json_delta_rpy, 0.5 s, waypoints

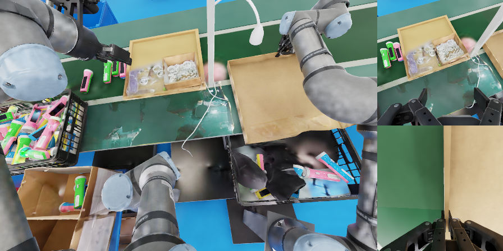R 865 -193 55, -5 38 -92, -94 -34 -9, 7. L 377 362 411, 47 -2 -88, -1 -100 1, 88. Camera 75 -4 751, 36 23 -90, 27 -95 -14

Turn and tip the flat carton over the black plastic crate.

{"right": {"position": {"x": 3.9, "y": 2.7, "z": -22.2}, "rotation": {"roll": -0.9, "pitch": 2.4, "yaw": -0.1}, "grip": 0.34}}
